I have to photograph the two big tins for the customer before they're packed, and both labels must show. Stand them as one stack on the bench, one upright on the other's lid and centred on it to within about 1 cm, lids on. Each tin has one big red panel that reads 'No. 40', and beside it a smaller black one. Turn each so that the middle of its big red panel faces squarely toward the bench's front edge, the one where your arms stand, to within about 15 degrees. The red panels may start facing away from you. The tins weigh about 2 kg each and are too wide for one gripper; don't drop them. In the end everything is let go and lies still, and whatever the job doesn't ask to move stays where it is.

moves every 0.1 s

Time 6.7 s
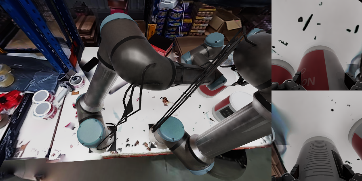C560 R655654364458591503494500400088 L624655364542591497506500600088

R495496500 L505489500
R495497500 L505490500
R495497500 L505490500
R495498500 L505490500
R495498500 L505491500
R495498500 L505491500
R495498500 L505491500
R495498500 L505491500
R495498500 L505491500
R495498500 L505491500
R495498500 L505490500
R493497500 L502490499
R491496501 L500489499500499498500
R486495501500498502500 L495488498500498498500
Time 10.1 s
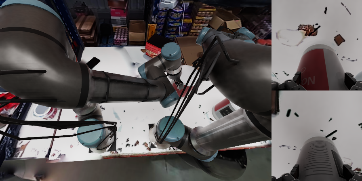C560 R596652366460590485534500406088 L567653354540591514466500594088

R434499500500488501500 L446495492501488498500
R434499499500488501500 L446495492501488498500
R434499499500488501500 L447495492501488498500
R434499499500488501500 L447495492501488498500
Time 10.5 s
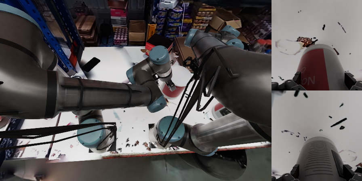C560 R581652366462591482543500410088 L554652352538591519457500590088

R434499499500488501500 L447495492500488498500
R434499498499488501500 L447496491500488498500
R434499498499488501500 L447496491500488499500
R434499498499488501500 L447496492500487499500
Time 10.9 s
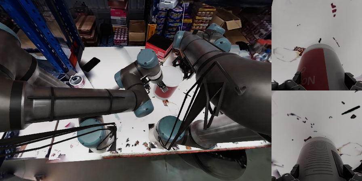C560 R566652366464590478552500415088 L540652350536591522448500585088

R434499498500488501500 L447496492501487499500
R434499498500488500500 L447497492501488499500
R435499498500488501500 L448497492501488498500
R435499498500488501500 L448497493501488498500
